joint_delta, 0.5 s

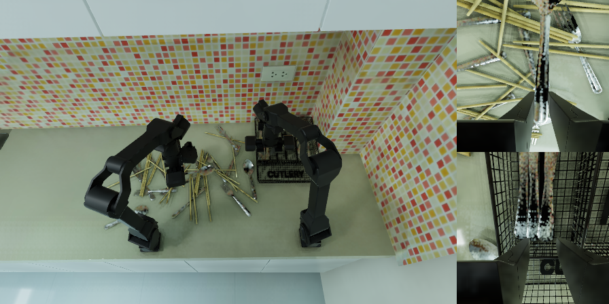R joints 20 109 80 -61 1 22, 327 -164 59, 0 -1 -100, -4 -100 1, 26. L joints -22 89 66 -72 0 56, 227 190 102, -7 3 -100, -98 -20 6, 11. Camera -192 -15 896, 54 1 -84, -2 -100 -3

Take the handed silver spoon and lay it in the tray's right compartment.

R596172195758433306530 L377751801476515758489
